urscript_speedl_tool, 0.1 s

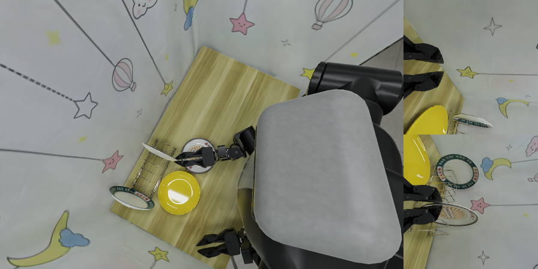R -106 743 26, -99 7 -11, -10 6 99, 5. L -6 772 -329, -95 19 -25, -26 -1 97, 17. Camera 862, 0 98 19, 100 0 0

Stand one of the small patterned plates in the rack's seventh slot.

speedl(in_tool([-0.038, 0.016, 0.044, 0.00, 0.00, 0.00]), a=5) # right
rq_move(255) # right
speedl(in_tool([0.000, 0.000, 0.000, 0.00, 0.00, 0.00]), a=5) # left
rq_move(204) # left
